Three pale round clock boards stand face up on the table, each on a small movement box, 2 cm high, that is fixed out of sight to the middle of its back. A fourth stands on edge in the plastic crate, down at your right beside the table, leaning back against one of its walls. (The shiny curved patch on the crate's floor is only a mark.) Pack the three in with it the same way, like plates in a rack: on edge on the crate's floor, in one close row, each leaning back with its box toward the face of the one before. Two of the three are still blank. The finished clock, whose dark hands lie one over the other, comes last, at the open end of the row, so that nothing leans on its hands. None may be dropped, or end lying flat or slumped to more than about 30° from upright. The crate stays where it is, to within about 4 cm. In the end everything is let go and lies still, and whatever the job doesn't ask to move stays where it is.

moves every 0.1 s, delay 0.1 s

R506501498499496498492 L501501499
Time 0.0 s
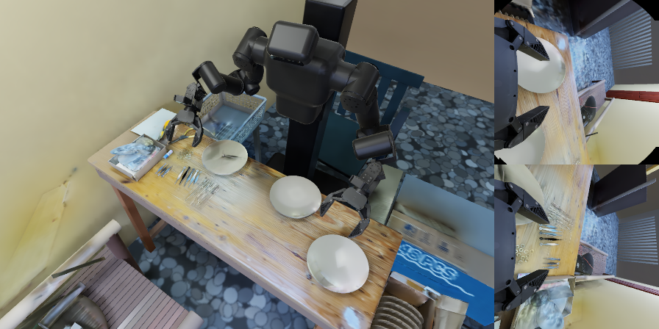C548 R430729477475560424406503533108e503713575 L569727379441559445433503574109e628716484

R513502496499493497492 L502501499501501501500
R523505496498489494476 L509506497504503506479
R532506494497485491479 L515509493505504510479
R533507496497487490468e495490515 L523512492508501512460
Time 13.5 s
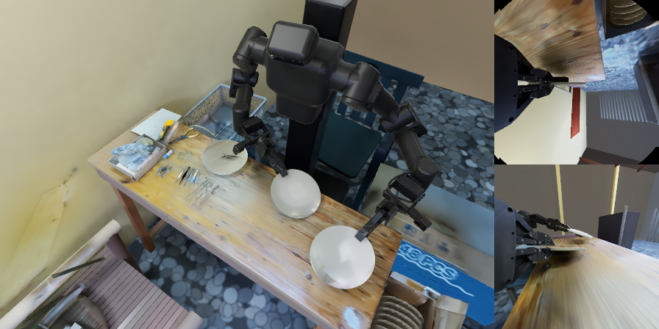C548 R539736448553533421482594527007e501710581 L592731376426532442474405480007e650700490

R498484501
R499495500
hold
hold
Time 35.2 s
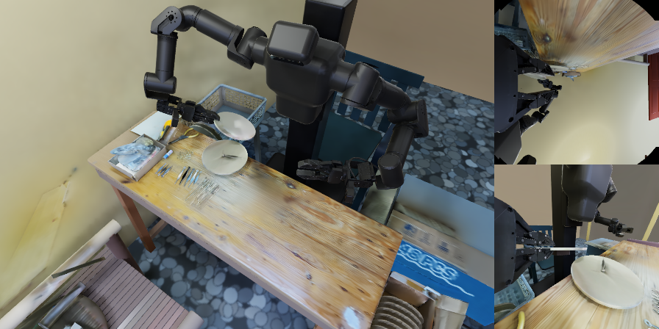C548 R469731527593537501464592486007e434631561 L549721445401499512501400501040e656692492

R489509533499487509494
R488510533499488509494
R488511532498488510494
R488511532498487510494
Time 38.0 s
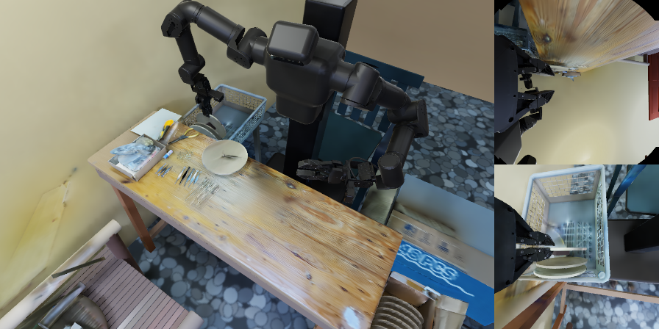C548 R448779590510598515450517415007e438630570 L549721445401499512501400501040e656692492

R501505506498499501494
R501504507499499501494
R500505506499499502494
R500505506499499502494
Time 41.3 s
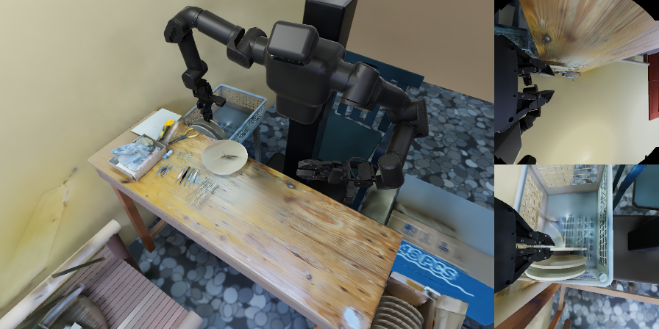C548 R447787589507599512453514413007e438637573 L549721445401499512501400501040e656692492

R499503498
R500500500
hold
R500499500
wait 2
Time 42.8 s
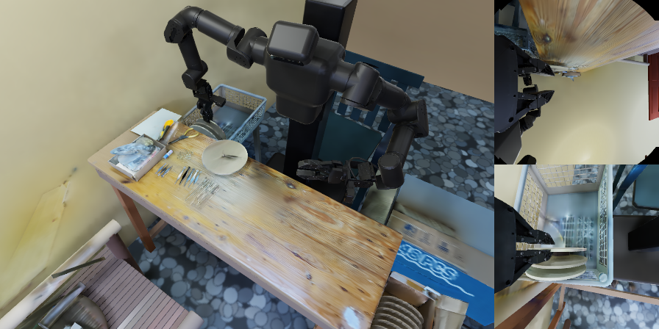C548 R447787589507599512453514413014e438636573 L549721445401499512501400501040e656692492

R498484496
R498478495
R499476491503506498500
R500477488506513496500
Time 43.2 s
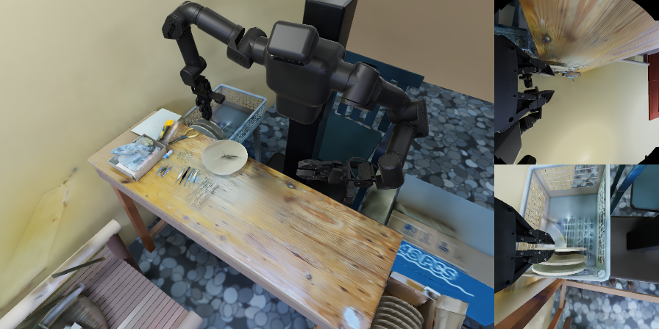C548 R447780587508599513451515414014e438630570 L549721445401499512501400501040e656692492

R502480479506515494500
R503481474505516493500
R504483471504516493508
R504483471504516493507
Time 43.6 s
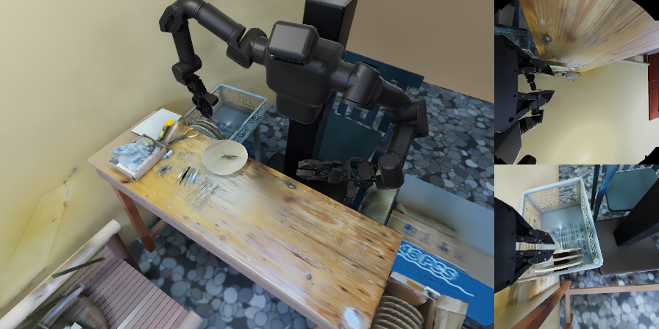C548 R449772581521596519435528430015e439623567 L549721445401499512501400501040e656692492

R506483470504516492509
R505483470503516491505
R504483470502516491506
R502483472502516492500
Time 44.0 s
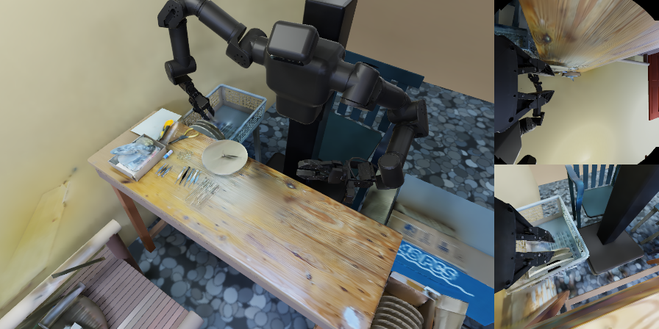C548 R453765570538591518424541450024e440620566 L549721445401499512501400501040e656692492

R503483472501516492505
R503483473501517492500
R503483473501517491500
R502483473500516491500
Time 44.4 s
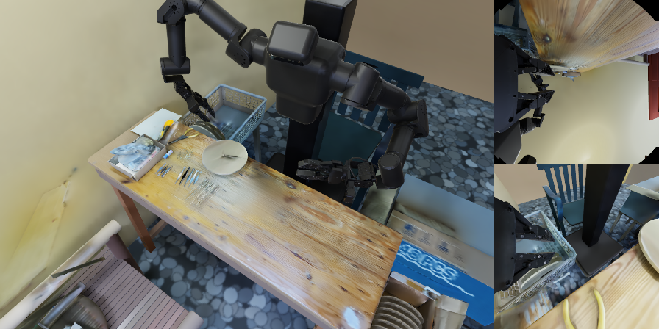C548 R456758559553585509420553471028e440618566 L549721445401499512501400501040e656692492

R502483473500516491500
R503484474500517491500
R503484473499517491500
R503484473498517491500
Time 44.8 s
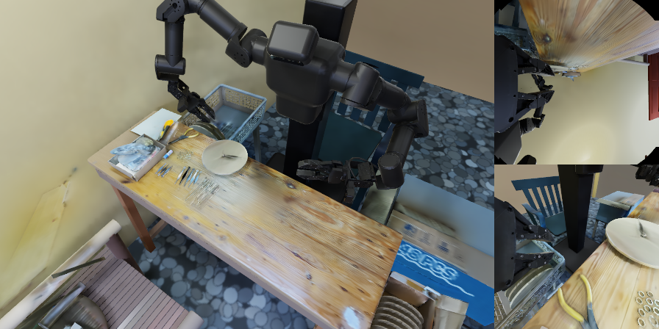C548 R458751549564576495423564491029e441618567 L549721445401499512501400501040e656692492

R503485473498517491500
R503486474498517491500
R503487475498517490500
R503488475498517490500
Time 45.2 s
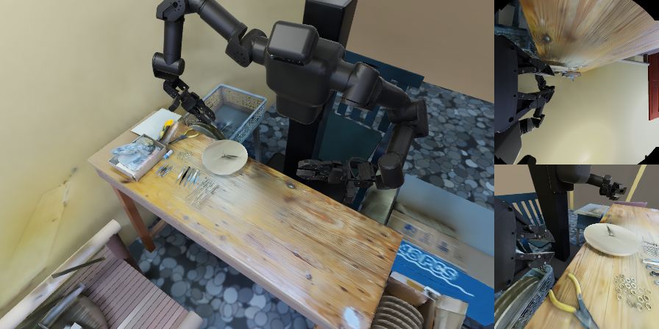C548 R459744538570567475433573508029e441619568 L549721445401499512501400501040e656692492

R503489474498516491500
R503489474497516491500
R502491474496517490500
R501493474497517489500
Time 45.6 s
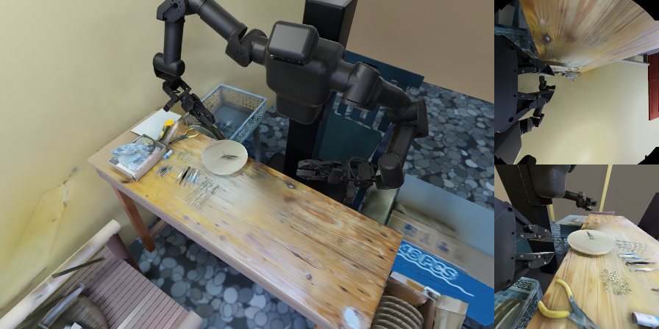C548 R460740527570556456447582520029e441621570 L549721445401499512501400501040e656692492

R501495474496517490500
R500496474496515491500
R501498484497509494500
R500499487497507495500
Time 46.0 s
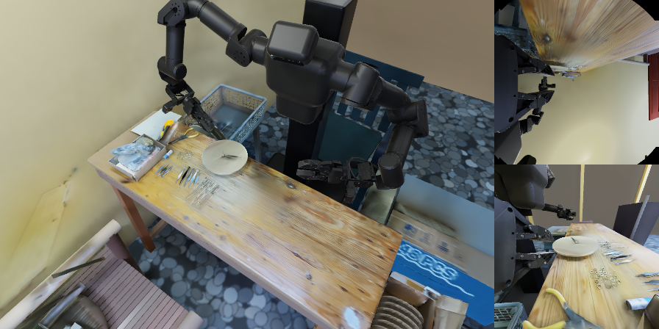C548 R461738517565545439463589527029e440625572 L549721445401499512501400501040e656692492

R499500486497508495500
R500501487498508495500
R500500489498506496500
R500500492498504497500
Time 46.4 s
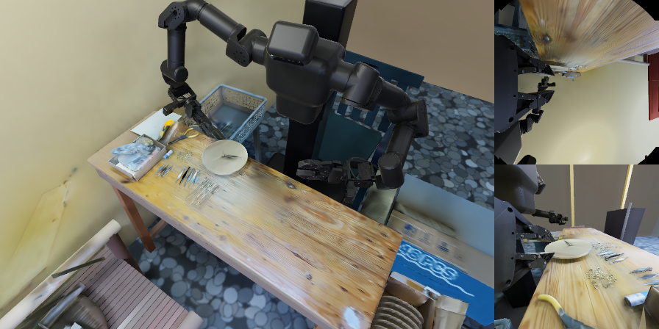C548 R461738512561539431472592527029e440629573 L549721445401499512501400501040e656692492

R499501493499504497500
R499501493499504497500
R499501494498504498500
R499501494498504498500
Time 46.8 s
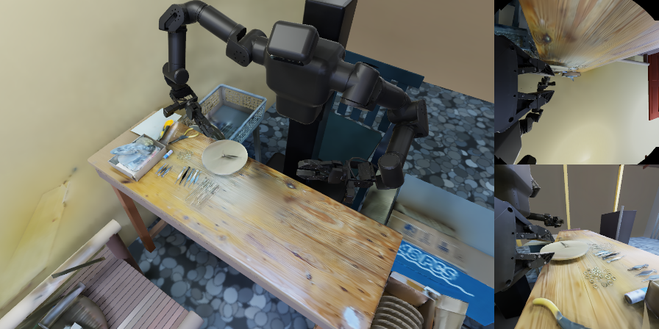C548 R461738509558536427477593527029e439631573 L549721445401499512501400501040e656692492

R500501495499503498500
R500500497
hold
hold
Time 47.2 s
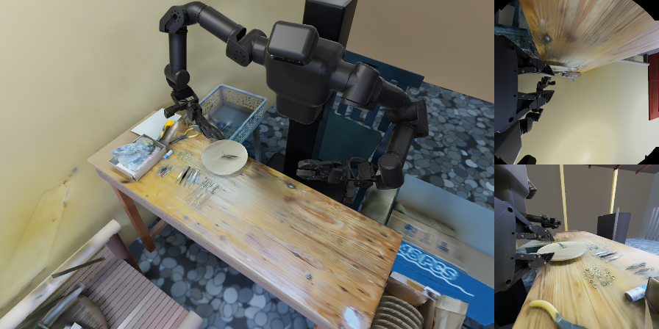C548 R461739507556534425480594527029e439633574 L549721445401499512501400501040e656692492

hold
R499503499
R499505499
R500505500
R500506501
R500507501
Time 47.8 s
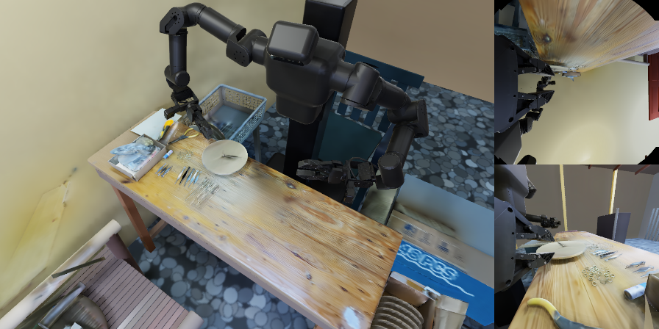C548 R460740507556533424480594527029e439634574 L549721445401499512501400501040e656692492

R500507500
R500507500
R500507501
R501507501
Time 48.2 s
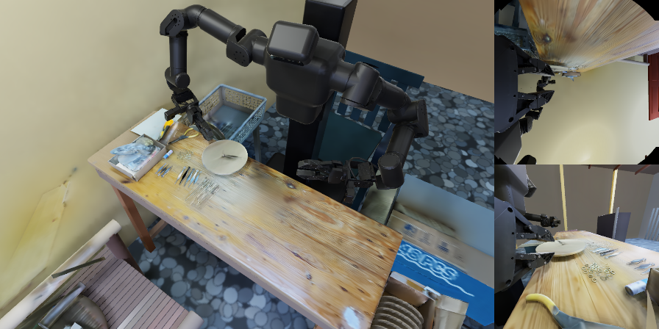C548 R460742507556533424480594527029e439637575 L549721445401499512501400501040e656692492

R501507501
R500507501
R500507501
R500506500
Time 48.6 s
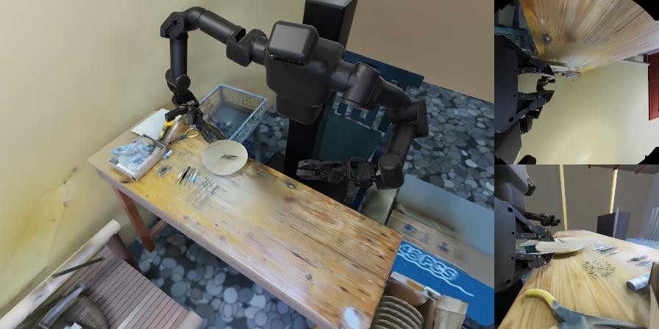C548 R460745507556533424480594527029e439639575 L549721445401499512501400501040e656692492

R500505500
R500505501
R500505501
R500505501
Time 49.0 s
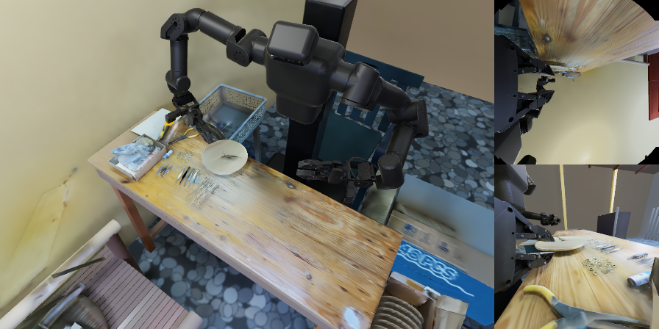C548 R460747507556533424480594527029e439641575 L549721445401499512501400501040e656692492

R500505500
R501505500
R500500500
R500500500500500500500
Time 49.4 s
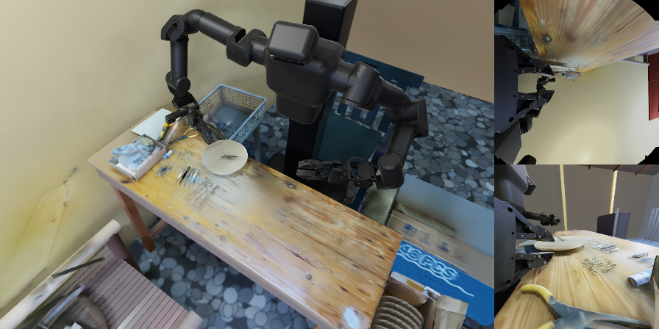C548 R460747507556532424481595526028e439642575 L549721445401499512501400501040e656692492

hold
hold
R503501496
R507501492
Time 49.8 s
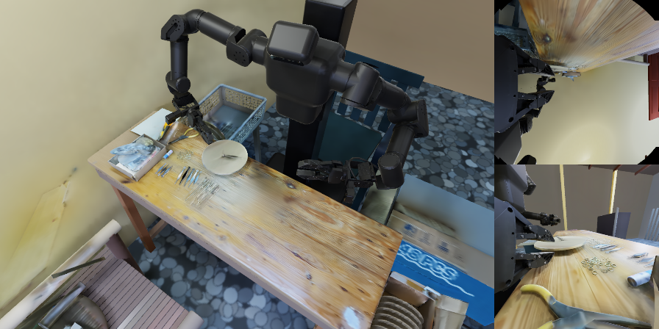C548 R460747507556532424481595526028e439642575 L549721445401499512501400501040e656692492

R510500488
R510500488
R508500489
R507500491
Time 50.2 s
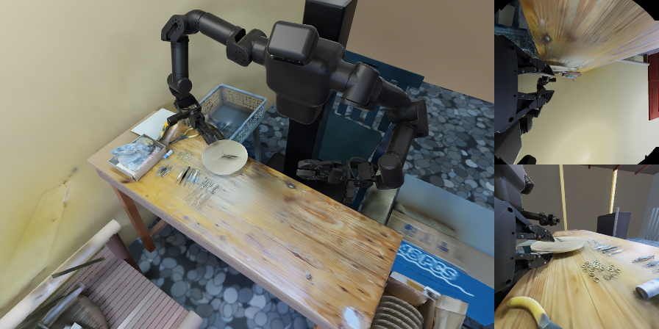C548 R464747503556532424481595526028e439643575 L549721445401499512501400501040e656692492

R504499494500500500482
R502498497500500500482
R501494498499500500476
R500492499500500500485
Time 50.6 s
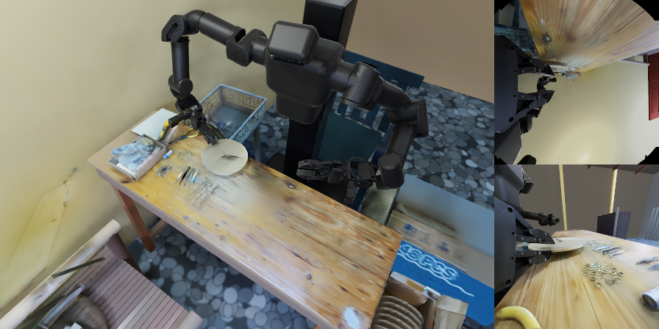C548 R465747501556533424481595526014e439642575 L549721445401499512501400501040e656692492

R500487499500500500489
R500484500500500500490
R499480502500500500491
R499478503500500500492
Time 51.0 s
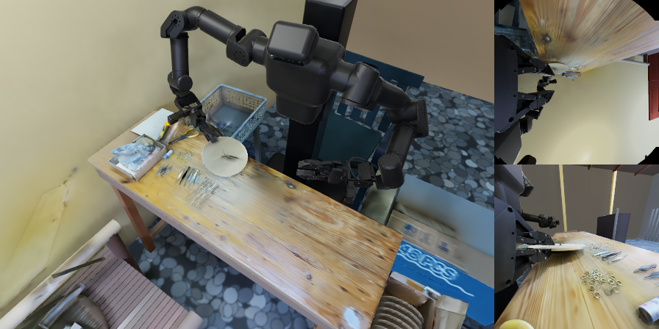C548 R465741501556532424481595526009e439637574 L549721445401499512501400501040e656692492

R498476503500499501493
R498475503500499500494
R499482501499500500494
R501493500
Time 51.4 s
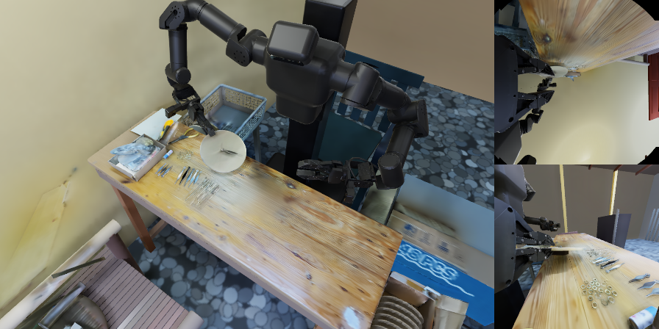C548 R464733502556533424480594527007e440628573 L549721445401499512501400501040e656692492

R502497499
R501498498
R501498499
R501498499
R501498499
hold
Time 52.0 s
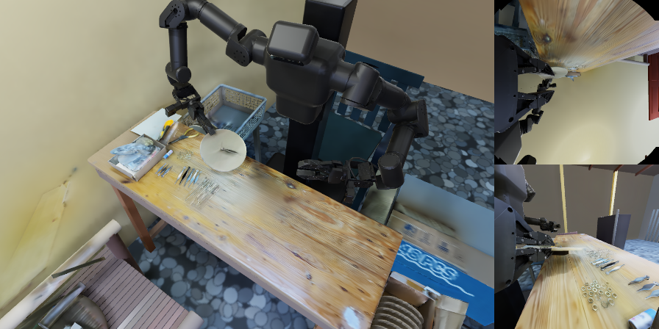C548 R464732502556533424480594526007e440627573 L549721445401499512501400501040e656692492

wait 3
R502497506500496500494
R504493512500492501494
R504491522500487504494
R505490529500483505494
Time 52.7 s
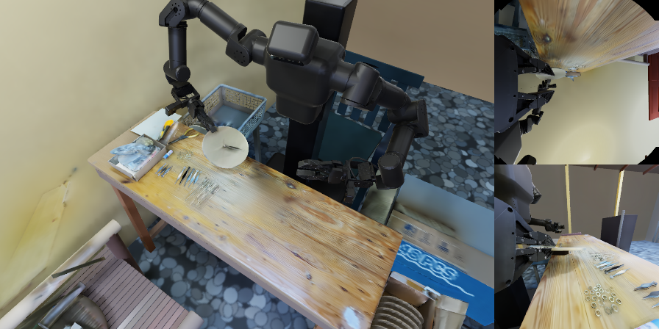C548 R466730506562533429478595524007e441625572 L549721445401499512501400501040e656692492

R503492533501482506494
R502495533502482506494
R500498534502482507494
R498500534503482507494
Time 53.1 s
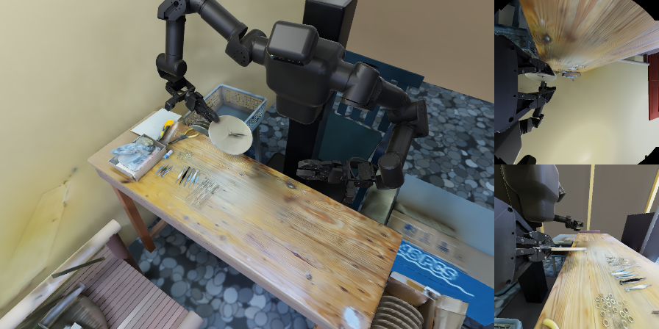C548 R468726519576538447465592517007e442619570 L549721445401499512501400501040e656692492

R496503534503482508494
R495505533503482508494
R493508533502482508494
R491509533502483509494
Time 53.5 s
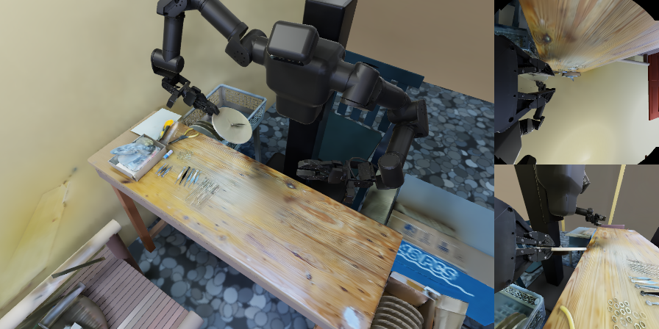C548 R467728533582548470452587509007e443615567 L549721445401499512501400501040e656692492

R490511533502484509494
R490513534503484510494
R490515534502484510494
R489514533501484510494
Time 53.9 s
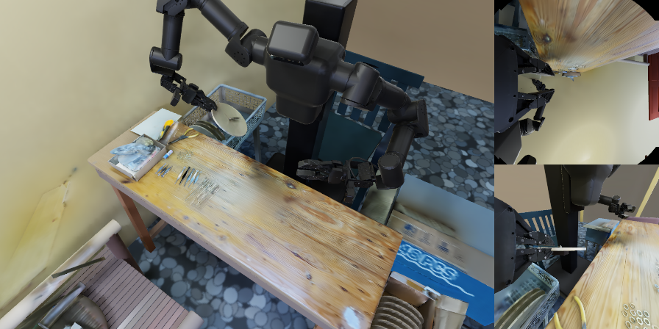C548 R464732546580560491440580497007e443612566 L549721445401499512501400501040e656692492

R490516533501484510494
R489517532501485510494
R490517531500485510494
R490518531500485510494
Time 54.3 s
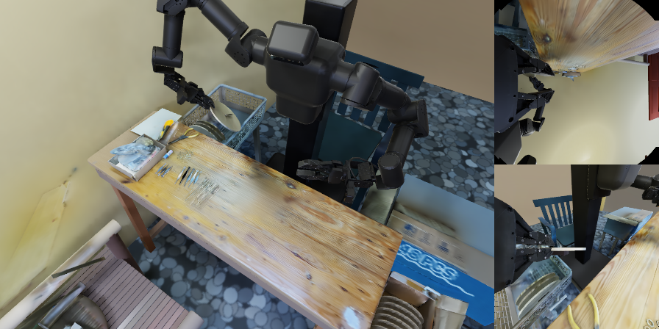C548 R459739559570571509431570482007e444611565 L549721445401499512501400501040e656692492

R491519531499485510494
R491520530498485510494e501502506
R493521529498485510494e501503506
R493523526497486510494
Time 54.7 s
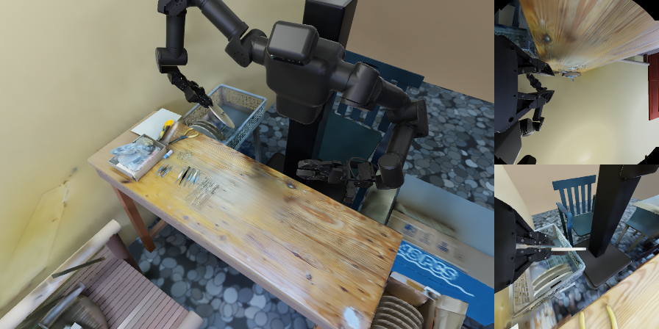C548 R454746572555581522427559465007e444611566 L549721445401499512501400501040e656692492

R495524525496486509494
R496525527496485509494
R499526526495485508494
R500527525495486508494
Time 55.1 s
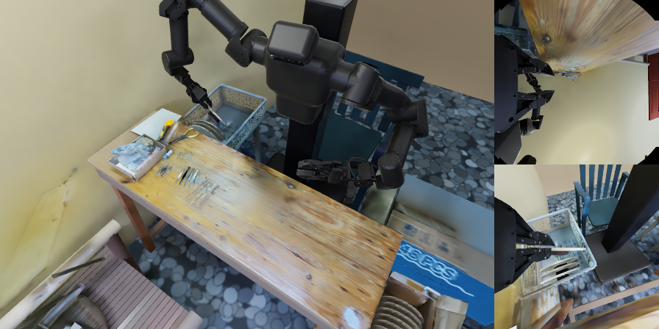C548 R451756581537589527430546445007e443614568 L549721445401499512501400501040e656692492

R502529524494486507494
R503529523494486507494
R503517516497492504494
R503516513497493503494
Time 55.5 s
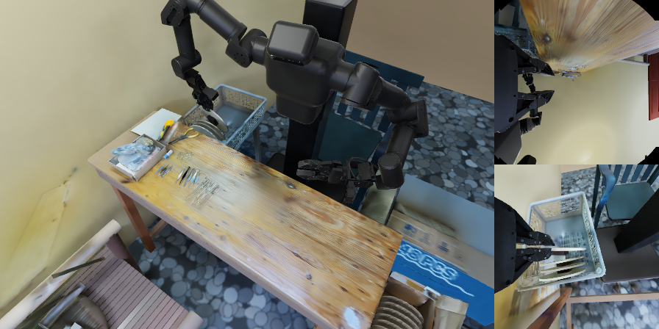C548 R451767589523594525438534429007e442620570 L549721445401499512501400501040e656692492

R500520512495491504494
R503520514496492504494
R502511510498496503494
R502509507498496502494
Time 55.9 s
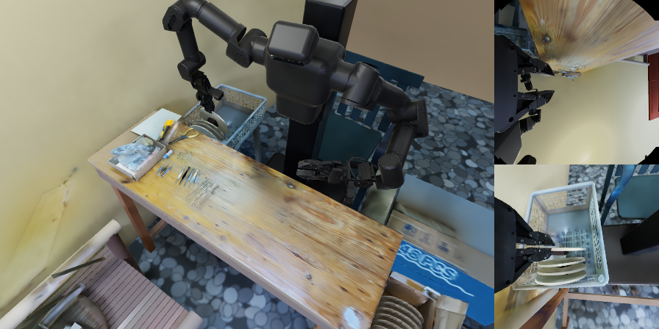C548 R452774593515596521445526421007e441625572 L549721445401499512501400501040e656692492

R501510507497495502494
R502510507498496502494
R501508507498497502494
R500507505498497501494
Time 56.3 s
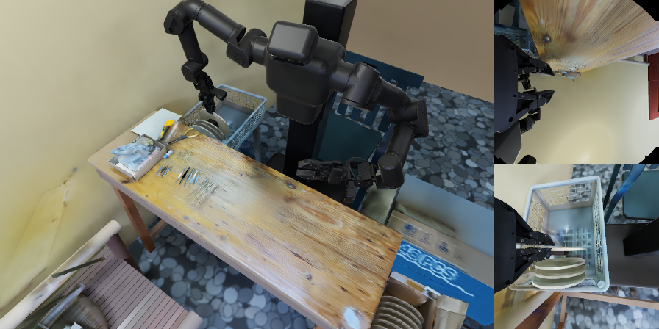C548 R452777595512598519449522417007e440628573 L549721445401499512501400501040e656692492

R500506506499497501494
R500506505499498501494
R500506505498498501494
R500506504498498501494
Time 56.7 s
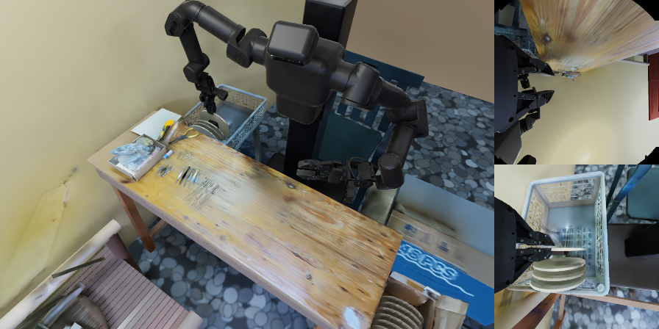C548 R453780596510598517451520415007e440631574 L549721445401499512501400501040e656692492

R500503503
R499501502
R498501502
R498501502
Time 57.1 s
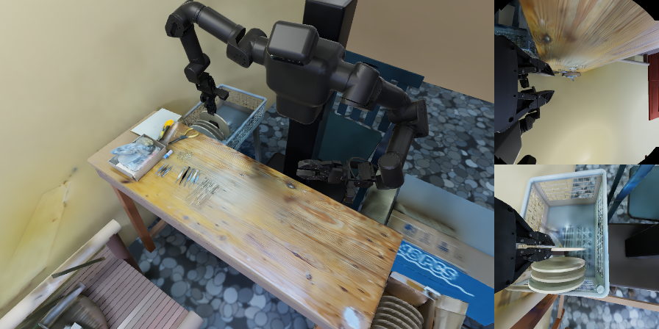C548 R453781596510598516452519414007e440632575 L549721445401499512501400501040e656692492

hold
hold
hold
hold
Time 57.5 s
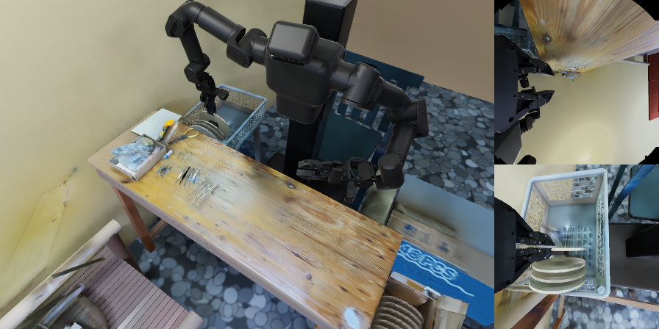C548 R453781597509598516452518414007e440632575 L549721445401499512501400501040e656692492

hold
R499501499
R498503497501499501494
R497504496
R498505493
R498505493
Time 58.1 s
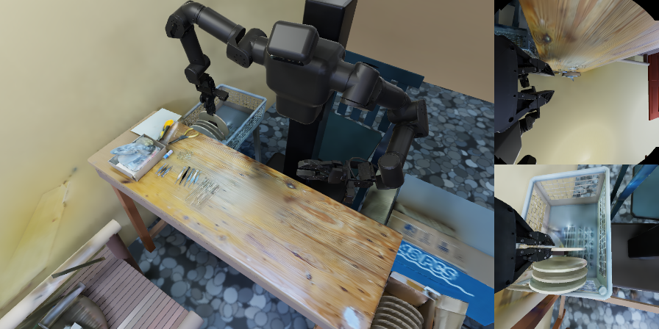C548 R452782596508598517453519414007e440633575 L549721445401499512501400501040e656692492

R496504494
R496504495
R495505495
R496505495
